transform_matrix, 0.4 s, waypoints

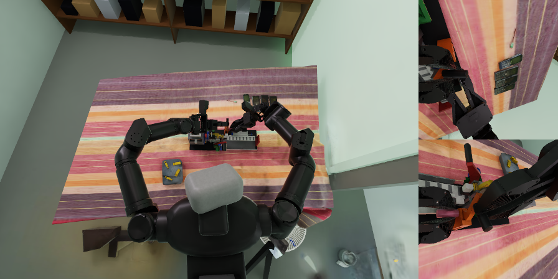R 495 -142 97, -13 72 -68, 96 -6 -26, 14. L 509 -111 158, 25 -72 -64, -35 -69 64, 15. Camera 66 0 1286, 30 0 -96, -5 -100 -2
right matrix: 0.228 0.964 -0.134 0.495 0.694 -0.065 0.717 -0.142 0.683 -0.257 -0.684 0.097; gripper: 0.014
left matrix: 0.901 -0.353 0.253 0.509 -0.065 -0.686 -0.724 -0.111 0.429 0.636 -0.641 0.158; gripper: 0.015

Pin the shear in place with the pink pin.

right matrix: 0.228 0.965 -0.131 0.495 0.686 -0.063 0.725 -0.138 0.691 -0.255 -0.676 0.097; gripper: 0.000
left matrix: 0.943 -0.283 0.174 0.518 -0.074 -0.689 -0.721 -0.111 0.324 0.667 -0.671 0.156; gripper: 0.000
